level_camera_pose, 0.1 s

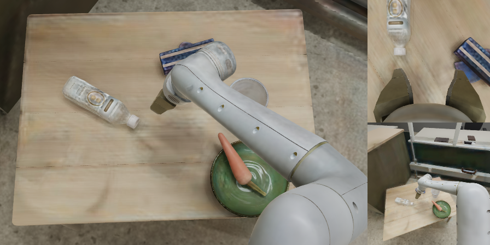R -42 1114 413, -31 94 15, 50 3 86, 93. Camera 1231, 0 96 29, 100 0 0
R489778353469594515550503586093

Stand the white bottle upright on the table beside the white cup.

R481780352465592518550502586100
